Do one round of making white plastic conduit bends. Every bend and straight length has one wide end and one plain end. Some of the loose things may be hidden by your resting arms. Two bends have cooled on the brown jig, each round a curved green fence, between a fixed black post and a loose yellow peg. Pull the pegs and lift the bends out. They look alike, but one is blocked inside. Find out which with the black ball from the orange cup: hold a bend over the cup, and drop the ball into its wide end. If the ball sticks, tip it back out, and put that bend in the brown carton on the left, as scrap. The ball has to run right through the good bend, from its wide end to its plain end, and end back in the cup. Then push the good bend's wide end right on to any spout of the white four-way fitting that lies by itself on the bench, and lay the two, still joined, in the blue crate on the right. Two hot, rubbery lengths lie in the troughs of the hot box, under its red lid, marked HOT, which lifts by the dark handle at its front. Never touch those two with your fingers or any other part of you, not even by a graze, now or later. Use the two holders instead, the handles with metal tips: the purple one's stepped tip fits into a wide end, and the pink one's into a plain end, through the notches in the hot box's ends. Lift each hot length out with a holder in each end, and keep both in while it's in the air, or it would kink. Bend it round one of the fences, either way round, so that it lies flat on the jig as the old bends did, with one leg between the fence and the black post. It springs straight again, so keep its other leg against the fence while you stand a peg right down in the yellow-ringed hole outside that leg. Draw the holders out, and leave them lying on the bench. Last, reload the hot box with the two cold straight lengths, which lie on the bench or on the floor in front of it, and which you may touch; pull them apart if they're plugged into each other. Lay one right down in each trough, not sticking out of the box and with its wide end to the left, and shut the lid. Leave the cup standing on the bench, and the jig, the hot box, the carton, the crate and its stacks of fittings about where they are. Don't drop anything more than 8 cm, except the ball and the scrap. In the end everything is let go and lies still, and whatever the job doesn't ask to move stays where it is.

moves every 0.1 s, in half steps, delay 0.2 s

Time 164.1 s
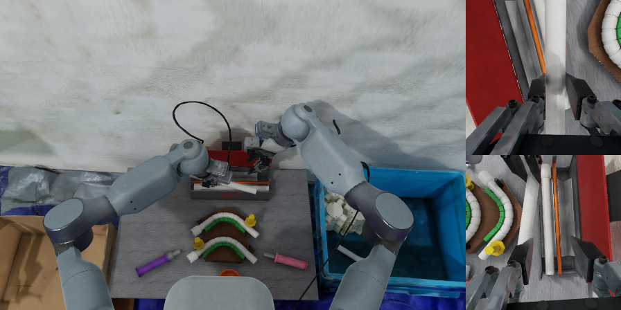C560 R521793405460592498500502600044e595721328 L496812404525594523478529407022e406736329

R539514497e517484489 L536548561506480485490
R517508499e509478495 L518548535504488492490
R506498501 L504530515502494496490
L501512502
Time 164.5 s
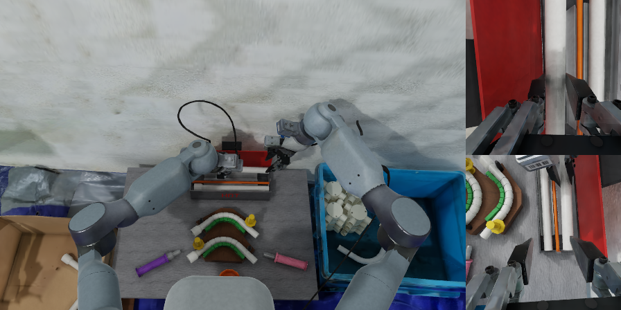C560 R533792405459591499501502600044e602718324 L506820419531588534497537407022e416745330

hold
hold
hold
hold
hold
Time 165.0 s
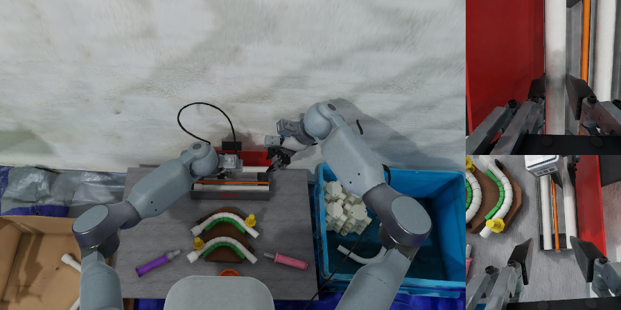C560 R533792405460591499501502600044e602716324 L506823420532588535499537407022e418748329

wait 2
L500522497
L501540494
L498550494498498501490
L497546497
L497538500
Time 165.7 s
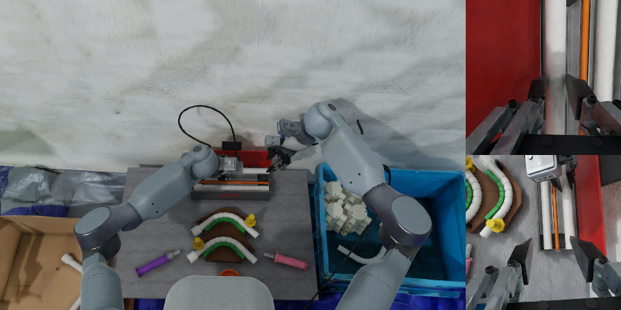C560 R533791405460591499501502600044e602716324 L507827420532588536499538407022e418750328

L496534498
L496520498498500501514
L497510497498500501509
L497502500501500502506
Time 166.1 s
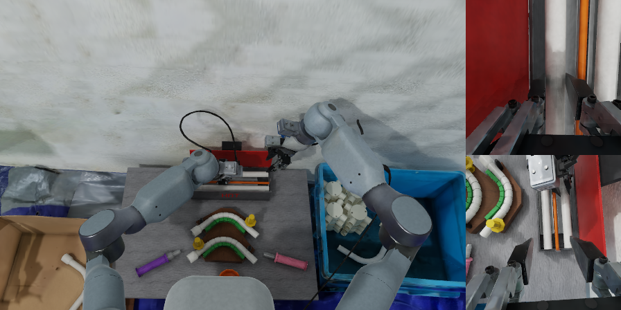C560 R533791405460591499501502600044e602716324 L507834419532588535500538407022e420752328

hold
hold
L497502500
hold
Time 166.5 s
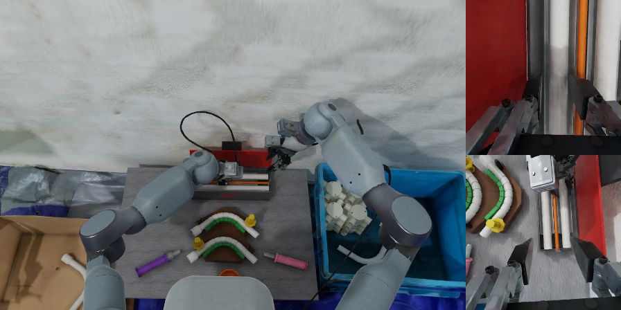C560 R533791405460591499501502600044e602716324 L507834419532588536499538407029e421753327

hold
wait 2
L500478490
L499458483
L505438478
